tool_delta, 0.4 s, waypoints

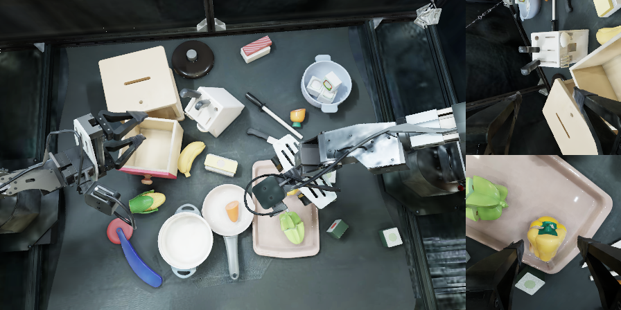R 133 656 104, -10 99 -7, -55 0 84, 59. L -170 533 186, 74 43 52, -30 90 -31, 60. Camera 714, 1 97 24, 100 -1 0

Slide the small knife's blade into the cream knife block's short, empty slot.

R502503493499502500501 L500499499500501500500
